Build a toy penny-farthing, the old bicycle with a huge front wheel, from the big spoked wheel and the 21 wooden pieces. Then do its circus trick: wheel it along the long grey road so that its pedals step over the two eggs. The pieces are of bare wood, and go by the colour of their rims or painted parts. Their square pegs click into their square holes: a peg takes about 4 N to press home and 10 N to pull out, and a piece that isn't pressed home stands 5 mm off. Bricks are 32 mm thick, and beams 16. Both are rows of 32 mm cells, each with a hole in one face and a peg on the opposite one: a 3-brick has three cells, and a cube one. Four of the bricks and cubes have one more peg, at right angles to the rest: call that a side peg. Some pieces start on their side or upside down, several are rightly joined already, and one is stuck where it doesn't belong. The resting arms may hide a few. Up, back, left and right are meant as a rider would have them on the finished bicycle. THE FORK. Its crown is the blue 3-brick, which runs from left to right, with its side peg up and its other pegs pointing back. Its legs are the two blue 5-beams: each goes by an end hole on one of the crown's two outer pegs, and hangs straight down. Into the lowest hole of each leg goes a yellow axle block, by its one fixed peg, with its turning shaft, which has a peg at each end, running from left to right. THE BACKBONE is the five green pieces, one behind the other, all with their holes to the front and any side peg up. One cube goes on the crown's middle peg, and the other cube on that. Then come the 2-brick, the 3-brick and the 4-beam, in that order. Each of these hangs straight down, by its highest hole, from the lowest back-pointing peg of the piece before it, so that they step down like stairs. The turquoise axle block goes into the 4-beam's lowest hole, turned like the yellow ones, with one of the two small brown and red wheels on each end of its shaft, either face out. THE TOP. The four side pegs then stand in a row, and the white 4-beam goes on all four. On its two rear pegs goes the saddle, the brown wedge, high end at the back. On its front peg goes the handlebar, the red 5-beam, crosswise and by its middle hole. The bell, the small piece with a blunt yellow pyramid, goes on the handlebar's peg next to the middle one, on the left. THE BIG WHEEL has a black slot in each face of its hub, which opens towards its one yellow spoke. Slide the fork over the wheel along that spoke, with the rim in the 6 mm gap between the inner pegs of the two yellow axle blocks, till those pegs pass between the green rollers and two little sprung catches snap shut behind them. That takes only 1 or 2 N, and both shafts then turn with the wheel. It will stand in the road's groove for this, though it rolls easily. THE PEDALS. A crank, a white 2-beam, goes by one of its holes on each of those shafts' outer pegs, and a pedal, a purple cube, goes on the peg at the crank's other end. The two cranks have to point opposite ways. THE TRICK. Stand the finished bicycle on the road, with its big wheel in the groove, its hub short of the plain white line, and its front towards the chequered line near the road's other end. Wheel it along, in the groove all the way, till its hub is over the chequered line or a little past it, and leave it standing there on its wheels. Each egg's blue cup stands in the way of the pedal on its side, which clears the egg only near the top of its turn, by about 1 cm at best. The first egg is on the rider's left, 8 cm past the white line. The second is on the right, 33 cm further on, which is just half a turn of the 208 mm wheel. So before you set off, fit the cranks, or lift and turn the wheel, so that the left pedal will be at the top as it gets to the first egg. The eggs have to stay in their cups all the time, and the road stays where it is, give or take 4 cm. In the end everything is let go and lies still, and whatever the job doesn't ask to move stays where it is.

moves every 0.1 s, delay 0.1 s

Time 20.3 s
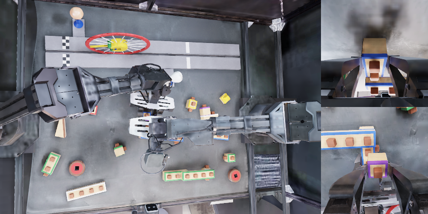C574 R540696251492600500401492509030 L544715255495586450400500510031

R504511499500500497490
R503508499
R502504499
R501502499
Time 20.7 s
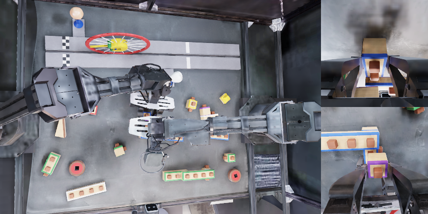C574 R541699251495600500401495509030 L544715255495586450400500510031

hold
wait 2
R502490496500498500490 L500500500501500500514
R504481491500495500490 L500500500501500500514
R514478471500483500490 L500499500500500500512
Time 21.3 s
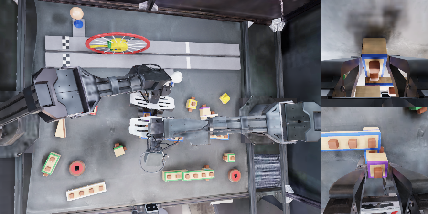C574 R542699251496600500400496509030 L544715255496587450400501509037

R521476451500472502490 L498498500
R527487437500465501490 L499488506
R530497434500463500490 L501477513
R526509447500468500490 L501457519503500495506
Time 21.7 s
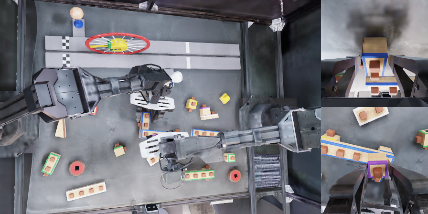C574 R550696236498600500403498476030 L543714255494586450401499510043

R521515459500474500490 L500440523506500490506
R512518478500485500490 L497426523509500484500
R505518490500493501490 L492425520511501482500
R501512497 L490425518513501480500
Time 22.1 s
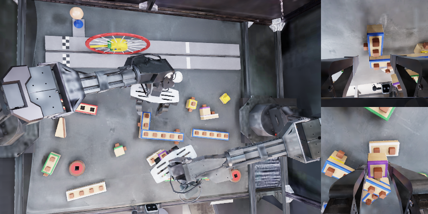C574 R557702223500600499413499450030 L543696261503590456401509511049

R501507498 L489426517514502479500
R501503498 L488425517514502478500
R501501498 L487426518514501478500
R501501498 L487428518515501478500
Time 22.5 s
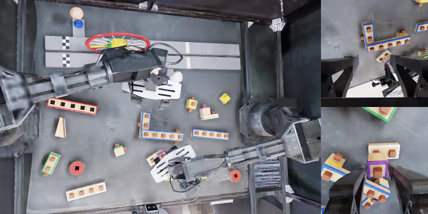C574 R557704223499600499413498450030 L539670265524593471406530516049

R502501498 L488428518515501478500
R501501498 L483430518516500478500
L477433518516499479500
L461448520515496483500
